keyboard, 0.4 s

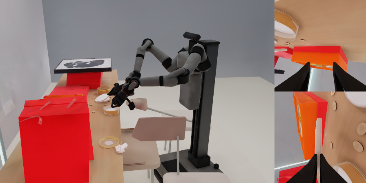R -216 708 1875, -90 35 -26, 33 94 10, 4. L -152 672 1591, -58 74 33, -33 16 -93, 35. Camera 804, 0 34 94, 100 0 0

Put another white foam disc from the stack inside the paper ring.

R> d38 f3 s40 q3
